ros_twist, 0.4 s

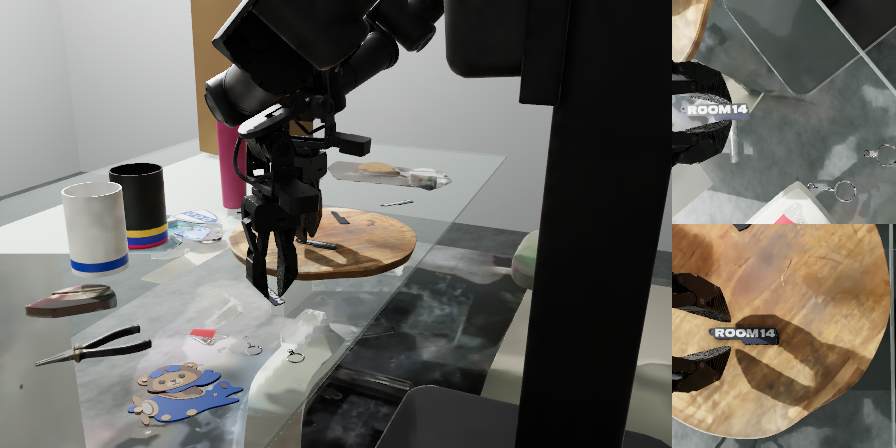R 283 58 37, 0 0 -100, 1 100 0, 30. L 242 269 14, 0 0 -100, 60 80 0, 20. Camera -255 1147 481, 38 -87 -33, -92 -40 1

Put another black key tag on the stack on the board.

right_twist: {linear: {x: -0.003, y: -0.062, z: 0.063}, angular: {x: -0.01, y: -0.01, z: -0.39}}
right_gripper: {position: 0.038}
left_twist: {linear: {x: 0.013, y: -0.070, z: 0.090}, angular: {x: 0.01, y: -0.01, z: 0.24}}
left_gripper: {position: 0.014}
